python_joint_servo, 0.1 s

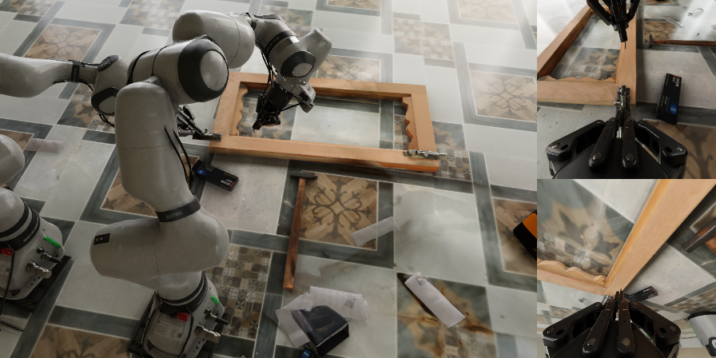R joints -156 -45 140 -94 47 94 16, 569 -219 108, -33 43 -84, -77 -64 -3, 5. L joints -118 -82 112 -129 88 149 15, 513 -25 62, 16 -59 -79, -97 -26 -1, 12. Camera -235 -535 1073, 53 18 -83, 33 -95 0
right.servo_j([-2.714, -0.783, 2.438, -1.641, 0.828, 1.648, 0.276])
right.gripper.move(0.005)
left.servo_j([-2.055, -1.432, 1.963, -2.249, 1.539, 2.602, 0.259])
left.gripper.move(0.012)

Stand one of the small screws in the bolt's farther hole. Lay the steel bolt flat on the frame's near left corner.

right.servo_j([-2.739, -0.886, 2.454, -1.522, 0.857, 1.557, 0.296])
right.gripper.move(0.000)
left.servo_j([-2.114, -1.451, 1.957, -2.201, 1.501, 2.625, 0.287])
left.gripper.move(0.000)
